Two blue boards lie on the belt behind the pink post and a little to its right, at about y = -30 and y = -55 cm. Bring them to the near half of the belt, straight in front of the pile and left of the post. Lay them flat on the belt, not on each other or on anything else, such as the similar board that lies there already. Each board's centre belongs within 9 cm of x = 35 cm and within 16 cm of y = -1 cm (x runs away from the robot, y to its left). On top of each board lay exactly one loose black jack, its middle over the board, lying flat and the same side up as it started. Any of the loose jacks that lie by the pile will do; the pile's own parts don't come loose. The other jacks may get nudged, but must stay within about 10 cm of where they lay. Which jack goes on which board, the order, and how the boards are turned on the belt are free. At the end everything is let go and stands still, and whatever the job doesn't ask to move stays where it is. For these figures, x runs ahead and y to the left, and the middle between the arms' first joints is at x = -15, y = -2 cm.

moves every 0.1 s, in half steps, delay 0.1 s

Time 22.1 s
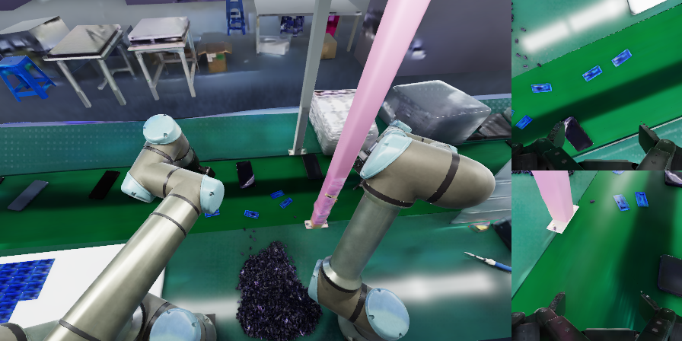C550 R604719409450583477458500591087 L456674380502596527410490542087

L649740515467576514500
L627724487469570512500
L601694468473560509500
L572650463479546507500
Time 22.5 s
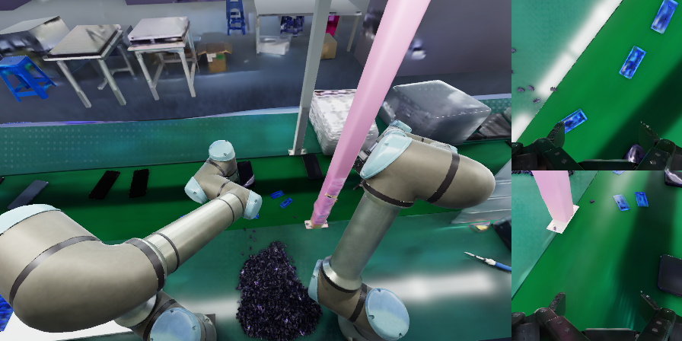C550 R604719409450583477458500591087 L480716380502600506439496580087

L543594473489528505500
L516540486494512503500
L504510496
hold
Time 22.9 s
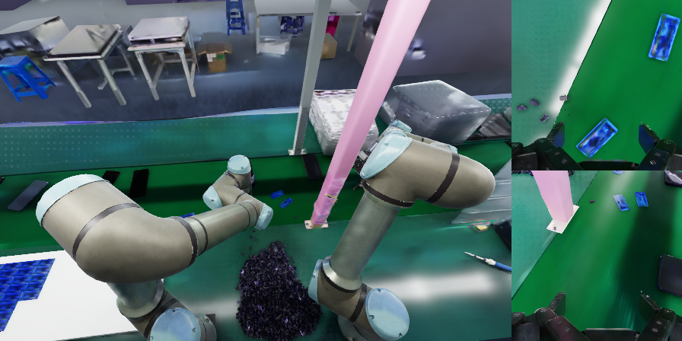C550 R604719409450583477458500591087 L485727376500600500449500586087

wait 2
L502500500
L505500495500492500500
L511502489500482500500
L514504480500472500500
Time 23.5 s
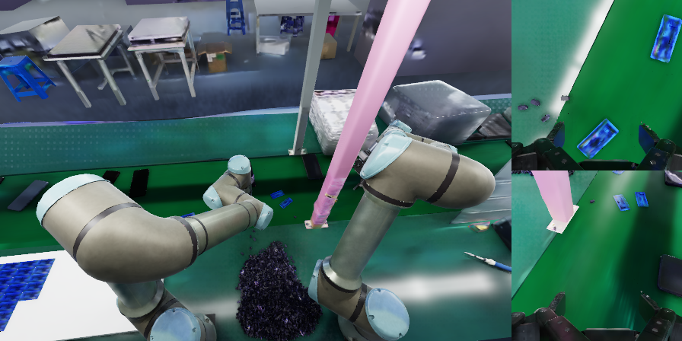C550 R604719409450583477458500591087 L486728376500600500445500584087

L517504472502466500500
L520504467502460500500
L522504463500456500500
L522504463500452500500
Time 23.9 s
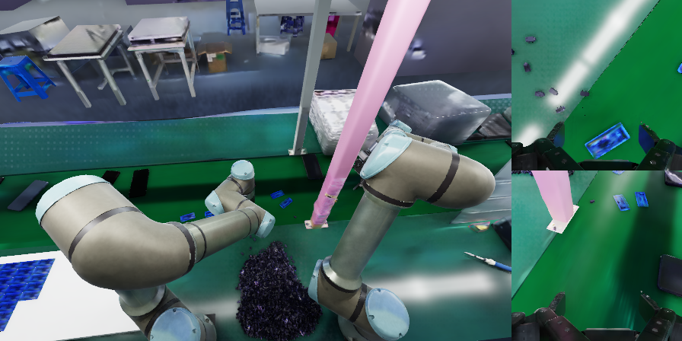C550 R604719409450583477458500591087 L490729370500600500427499568087

L522504461500450500500
L520504461500450500500
L518506462500452500500
L516506464500456500500
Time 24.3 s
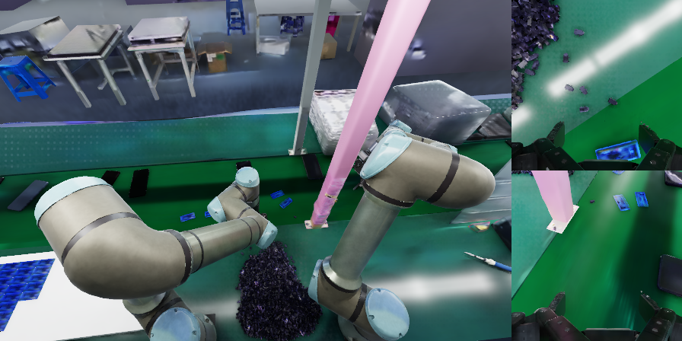C550 R604719409450583477458500591087 L494729364500600500409500542087

L514504468500462500500
L509502475500468500500
L508502481500476500500
L505502487500484500500
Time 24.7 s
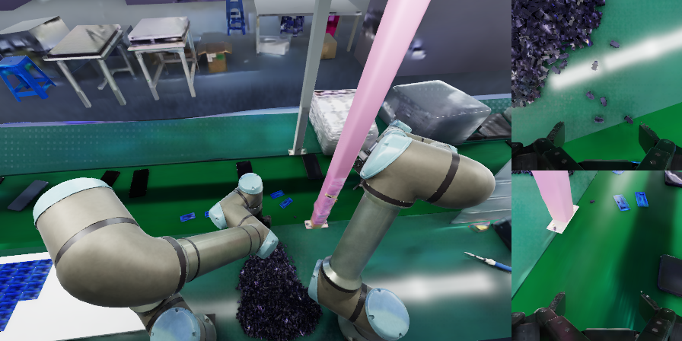C550 R604719409450583477458500591087 L496730359499600500402499521087

L501500494500494500500
hold
hold
hold
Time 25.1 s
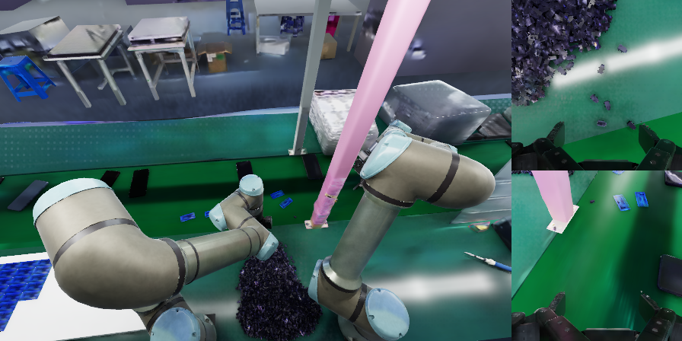C550 R604719409450583477458500591087 L496730358499600500402499518087

hold
L500504500500504500460
L500510500500506500460
L500514502500510500460
L498514502500510500460
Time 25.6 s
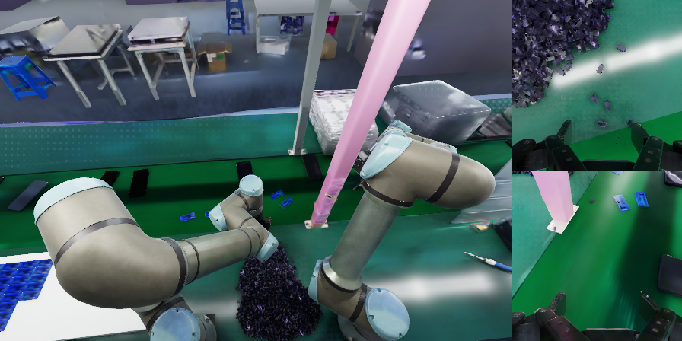C550 R604719409450583477458500591087 L496731358500600500402500522058

L498512502500510500468
L498512500500510500480
L498516500500506500488
L498518500
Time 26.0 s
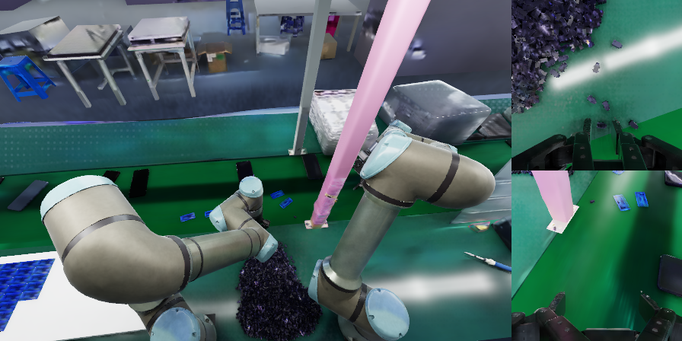C550 R604719409450583477458500591087 L496733358500600500404500528026

L500518500
L500514500
L500508500500500500473
L500504500500500500473
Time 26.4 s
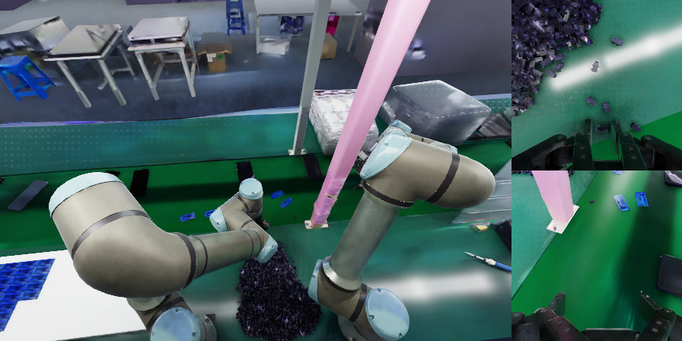C550 R604719409450583477458500591087 L496736359500600501404500528026

L500502500500500500473
L500502500500500500488
L500502498500500500488
L498502498498500500488
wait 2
